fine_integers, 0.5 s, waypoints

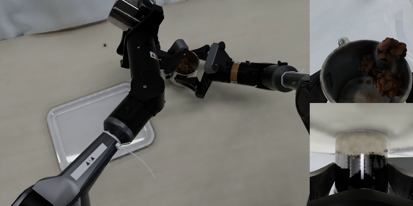R 477 -203 53, 53 75 -41, -82 58 0, 79. L 534 -89 233, 96 -10 -27, -18 53 -83, 79. Camera 131 -25 773, 34 -9 -94, -25 -97 0
47729,-20312,5301,-9372,18143,6107,7887,53387,-8907,23260,-8673,17169,-7862,7856

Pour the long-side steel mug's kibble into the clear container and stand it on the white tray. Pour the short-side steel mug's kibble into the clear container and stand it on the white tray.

47725,-20307,5307,-9375,18138,6108,5498,53031,-9026,22675,-7690,16961,-6940,5499
